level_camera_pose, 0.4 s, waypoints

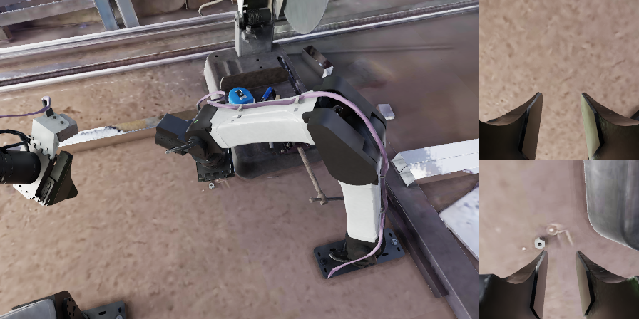R -49 668 383, 6 90 42, 99 -11 11, 33. L -352 550 294, 33 83 45, 82 -2 -57, 44. Camera 717, 0 84 54, 100 0 0
R488667346506590542599489511033 L412638323533583545582498443044

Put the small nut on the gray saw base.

R483665345496588548599498512033
